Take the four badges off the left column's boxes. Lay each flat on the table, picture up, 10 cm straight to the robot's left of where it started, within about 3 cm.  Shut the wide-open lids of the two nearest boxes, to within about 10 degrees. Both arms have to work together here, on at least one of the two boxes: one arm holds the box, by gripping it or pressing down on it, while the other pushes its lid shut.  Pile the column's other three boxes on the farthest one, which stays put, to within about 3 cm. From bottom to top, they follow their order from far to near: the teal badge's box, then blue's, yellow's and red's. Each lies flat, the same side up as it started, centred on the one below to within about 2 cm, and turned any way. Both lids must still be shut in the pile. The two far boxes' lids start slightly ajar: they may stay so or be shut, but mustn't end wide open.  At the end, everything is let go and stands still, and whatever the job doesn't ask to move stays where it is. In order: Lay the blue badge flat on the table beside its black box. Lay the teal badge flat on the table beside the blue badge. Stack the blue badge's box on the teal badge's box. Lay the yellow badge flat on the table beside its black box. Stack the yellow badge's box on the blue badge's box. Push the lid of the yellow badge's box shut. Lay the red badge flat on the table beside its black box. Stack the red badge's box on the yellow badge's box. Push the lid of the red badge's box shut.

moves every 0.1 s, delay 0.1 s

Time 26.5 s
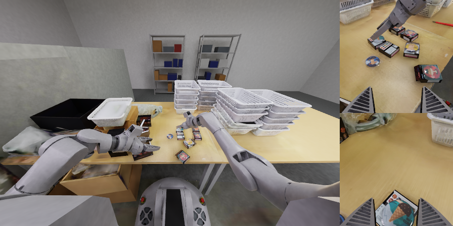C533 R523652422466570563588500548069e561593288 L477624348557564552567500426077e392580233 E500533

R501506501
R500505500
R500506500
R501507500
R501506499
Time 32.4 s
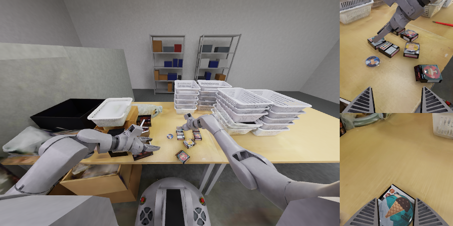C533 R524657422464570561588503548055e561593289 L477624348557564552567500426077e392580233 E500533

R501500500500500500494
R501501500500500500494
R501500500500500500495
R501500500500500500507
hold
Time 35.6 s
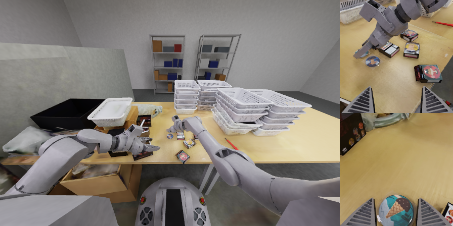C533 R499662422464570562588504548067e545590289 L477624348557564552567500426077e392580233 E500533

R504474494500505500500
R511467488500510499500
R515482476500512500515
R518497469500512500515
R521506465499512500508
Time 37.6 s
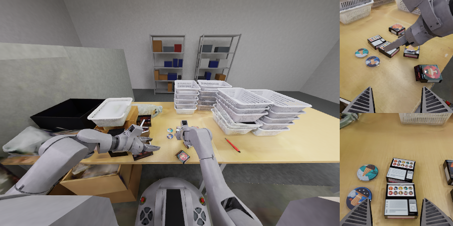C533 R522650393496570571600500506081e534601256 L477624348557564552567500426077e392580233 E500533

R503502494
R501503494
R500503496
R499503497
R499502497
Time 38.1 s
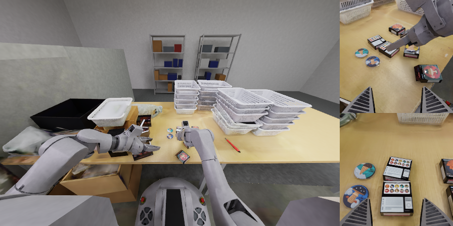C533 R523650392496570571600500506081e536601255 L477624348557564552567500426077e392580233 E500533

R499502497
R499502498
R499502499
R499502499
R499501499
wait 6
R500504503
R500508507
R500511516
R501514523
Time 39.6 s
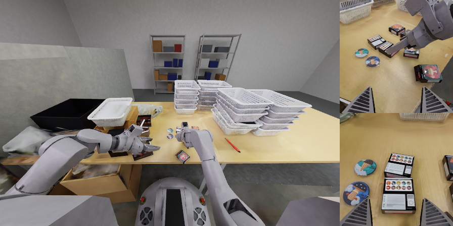C533 R522654393495571570600500507081e537601256 L477624348557564552567500426077e392580233 E500533

R503514523
R503512521
R502509518e509500514
R502507515e510500512
R504504512
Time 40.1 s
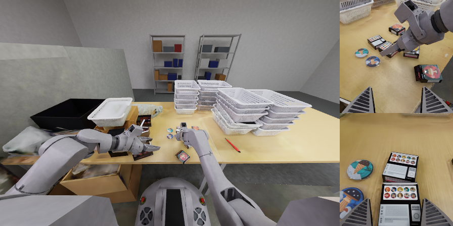C533 R522662401495571570600500506081e539601262 L477624348557564552567500426077e392580233 E500533

R502501509
R500499506501501500495
R499497504501501500495
R499497503501500500494
R500497503501500500494
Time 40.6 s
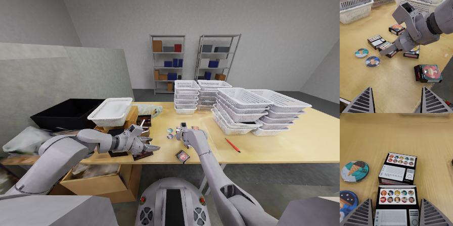C533 R523663403496571571600500505075e540601264 L477624348557564552567500426077e392580233 E500533

R501497503501500500494
R500497503501500500494
R500497502501500500495
R500497502501500500495
R500494502501500500507
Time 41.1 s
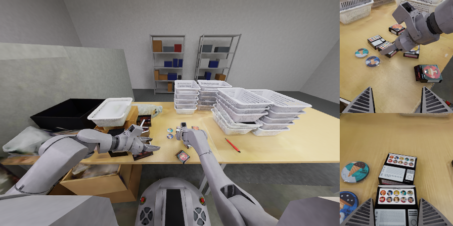C533 R523662403496570571600500506071e540601264 L477624348557564552567500426077e392580233 E500533

R500491502
R500485501
R500478501
R500480503e503499507
R502485503e505500507
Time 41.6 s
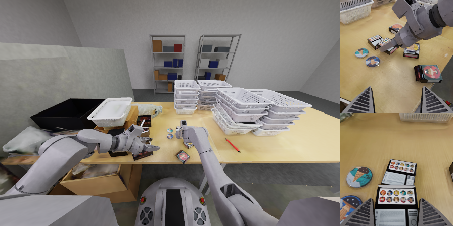C533 R522657402496570571600500506071e539600264 L477624348557564552567500426077e392580233 E500533

R505491503
R501495503
R501498502
R501498502
R500498502
R500498502
R500498501
R500498501
R500498501
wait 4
R500499508
R500499514500501500500
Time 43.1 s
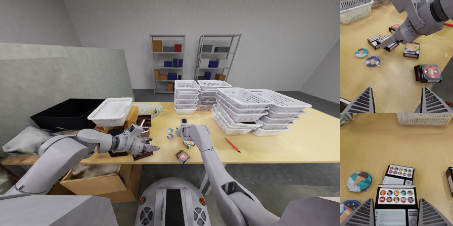C533 R523654403496570571600500506071e540600266 L477624348557564552567500426077e392580233 E500533

R500497526500505500500
R502495536500510500500
R501494527500507501500
R499494525500506501500e495486523
R504497530500509500500e495482528
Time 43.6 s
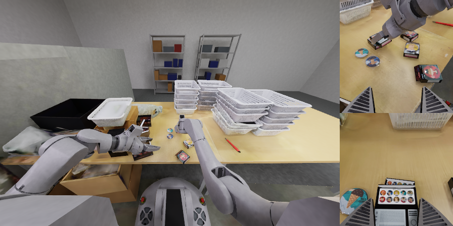C533 R522654414503571570600500497071e535594276 L477624348557564552567500426077e392580233 E500533

R503500527501508500500
R499504519501505501500
R502508510
R504506505
R504503502500501500515e507502503
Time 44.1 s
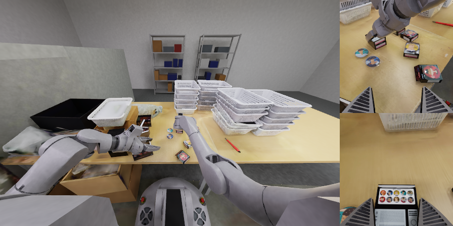C533 R522656423508571570599500488071e533588284 L477624348557564552567500426077e392580233 E500533

R504501502500501499515e507502502
R506499503501500499509
R503499502
hold
R500502499
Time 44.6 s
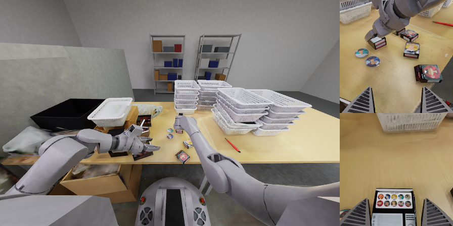C533 R523656424509571570599500488085e535589284 L477624348557564552567500426077e392580233 E500533

R499497494
R499490490
R499486484500496500500
R499483480500492500500
R505489477499487499500
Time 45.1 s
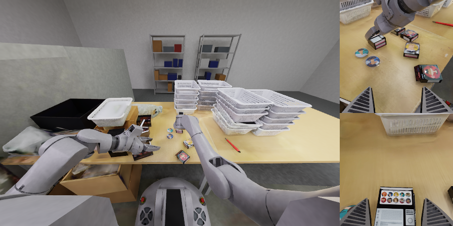C533 R522650419506570571600500492085e538592282 L477624348557564552567500426077e392580233 E500533

R509494477499483499500
R517500478500482499500e559518492
R520503478500482499500e567514493
R527505480500482497500
R524505480500482497500
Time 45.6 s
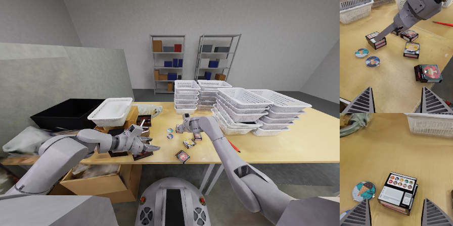C533 R524647408482570569597502524085e560599277 L477624348557564552567500426077e392580233 E500533

R524505480500482498495
R523503482501483499495
R524502483501483498494
R522502481501482498494e559475494
R523500484501482498494e553472495
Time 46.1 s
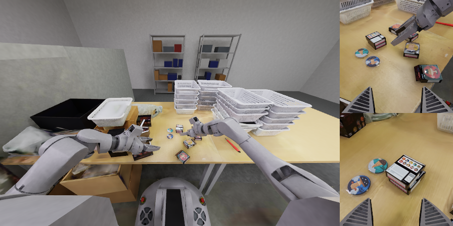C533 R531650395458571557581502558075e593593272 L477624348557564552567500426077e392580233 E500533

R525498487502482499495
R525498488502483499500
R523499486502483499500
R521498486502482499500
R520498486501482499500
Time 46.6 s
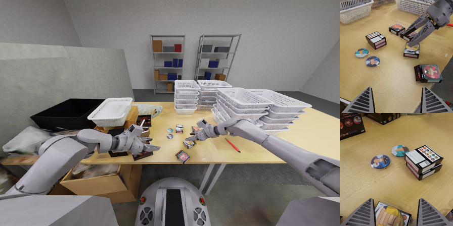C533 R538651384440570539557502582070e610582270 L477624348557564552567500426077e392580233 E500533

R514496496502490499500
R512495499502495499500
R510499492501495499500
R511500491501496499500
R510501491501496499500
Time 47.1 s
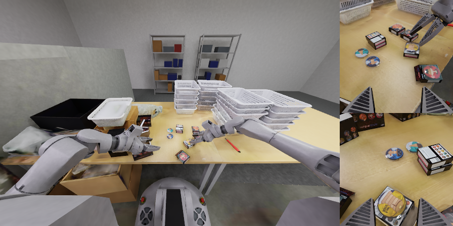C533 R543650379436570532546501589070e614578270 L477624348557564552567500426077e392580233 E500533

R507502494
R506502497
R506501496
R505500496
R504498498
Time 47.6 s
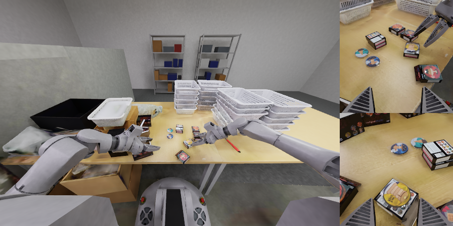C533 R546651375436570530543500590070e616577267 L477624348557564552567500426077e392580233 E500533

R504498498
R504498499
R504499499
R503498501
R502497502
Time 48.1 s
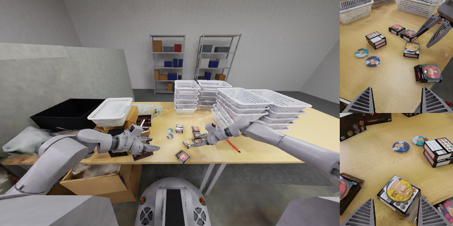C533 R547651374436571530543500590070e617576266 L477624348557564552567500426077e392580233 E500533

R501497503
R501497503
R501497503
R501497503
R501498503
R501498503
R501498502
R501498502
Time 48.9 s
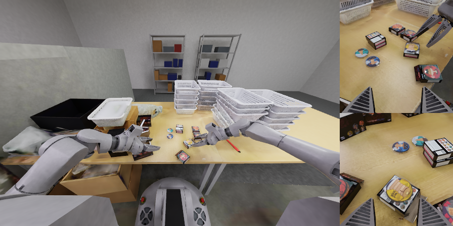C533 R547651374436570530543500590070e617576266 L477624348557564552567500426077e392580233 E500533

R501498502
R500499502
R500499502
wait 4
R496500504
R492502507
R487504510
R485506510
R490503507
R492505505
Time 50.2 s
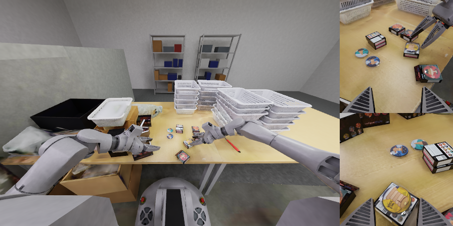C533 R542652378435570531543500590070e614579269 L477624348557564552567500426077e392580233 E500533

R492508504
R493506503
R495505503
R496507503
R496507502
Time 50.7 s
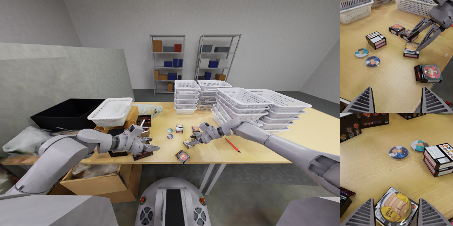C533 R539654380435570531543500590070e611580271 L477624348557564552567500426077e392580233 E500533

R497504501
R497503501
R497505501
R497505501
R498504501
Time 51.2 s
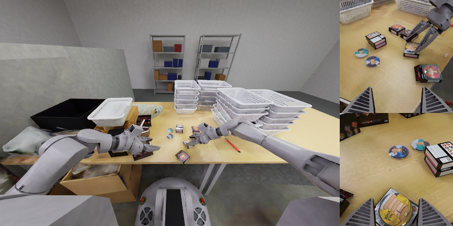C533 R537656381436570531543500590070e609582272 L477624348557564552567500426077e392580233 E500533

R498503501
R499502500500500500495
R499501500500500500495
R500501499500500500494
R500501499499500500494
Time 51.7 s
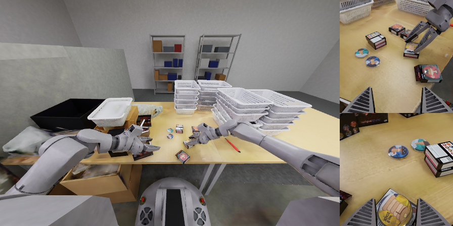C533 R536657381436570531543500590064e609582272 L477624348557564552567500426077e392580233 E500533

R499501499499500500494
R499501499500500500494
R499501499500499500494
R499501498499499500494
R500501498499500500494
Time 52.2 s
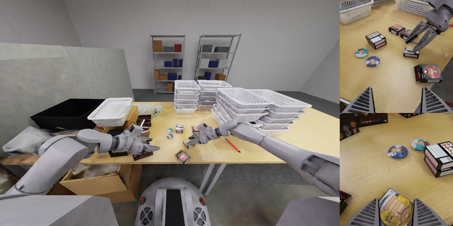C533 R536657381435570531543500590053e608582273 L477624348557564552567500426077e392580233 E500533

R500501499500500499495
R500501499500500499495
R501502498499500500507
R501503498
R500502498
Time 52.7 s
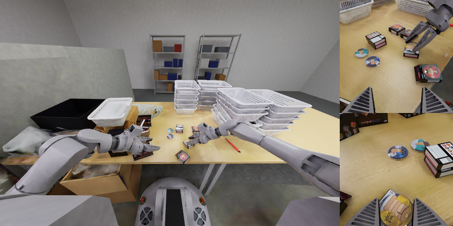C533 R536657381436570531544500590053e608582273 L477624348557564552567500426077e392580233 E500533

R499501498
R499501498
R499501498
R499501498
R499501498
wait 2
R499497499
R500493499
R496487501
R491482502
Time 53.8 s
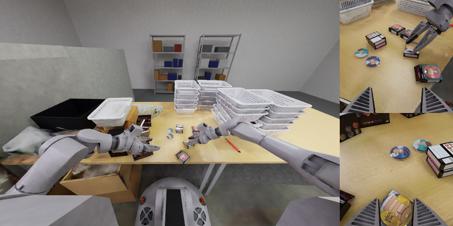C533 R535656380435570529543502590053e608582273 L477624348557564552567500426077e392580233 E500533

R479485504
R470493505
R476496503
R476498502 Le496495500
R470500503 Le495494500
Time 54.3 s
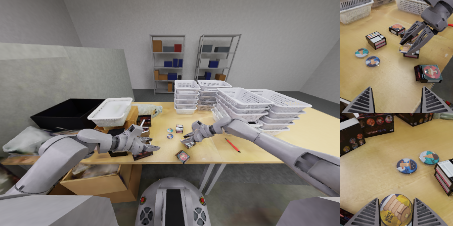C533 R524652380435570530543501590053e606583275 L477624348557564551567500426077e392580233 E500533

R471499502
R476506503
R479516503
R487519502
R495518503
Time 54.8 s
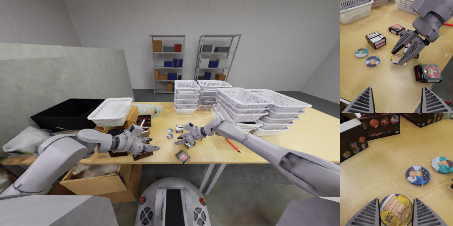C533 R512657380435570530543501590053e599587278 L477624348557564551567500426077e390579233 E500533

R500515503
R500511501
R501506501501500499515 L505503503500500500505e496496506
R501503500501500499515 L510505505500501501505e496497513
R501501500501500500509 L519509511500503502500
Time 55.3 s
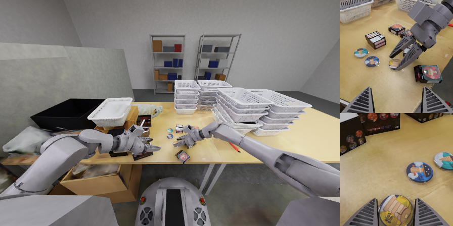C533 R511662381435570530543501590066e597588278 L479626348557564551567500426080e390579236 E500533

L526511516500503501500
R502501502 L515506516
R502496502 L515505516501502502500
R502490502 L523511516500503502500e505503535
R503488502 L524509520500502502500
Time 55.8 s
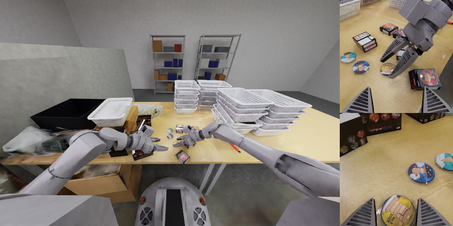C533 R511661380435570530543501591066e597588277 L491631353559565547563500422081e392581248 E500533

R507479505 L525508520500503502500
R511471506501502500500 L526509521500503501500
R513470507501503500500e508495498 L523508522501502501500
R522477507501503501495e510496495 L525507521501502501500
R530485506501503501495 L527507520501503501500
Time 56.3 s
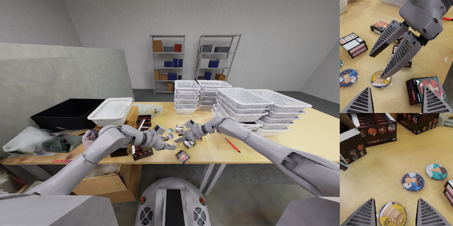C533 R514649382435569532545500589066e601586277 L505639360560568543558499419081e398584264 E500533

R535486507501503501494 L527507521501503501500e515498534
R522491504501502501494 L516501516e508496523
R523491506501502501494 L516501516501502501500
R529487507501503501494 L524508515500503501500
R535485509501504501494 L527507518501503501500
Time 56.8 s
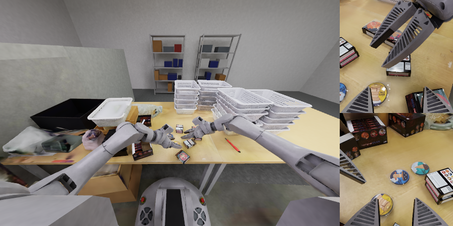C533 R527643385434567536548500588053e607583274 L516644366561569539555500416081e405584277 E500533

R523491505500502500494 L518501514
R520493505500502500494 L515500512501502500500
R520490506501502501494 L516504510
R520490507501501500494 L515503510500502501500
R516494504501501500494 L513502509
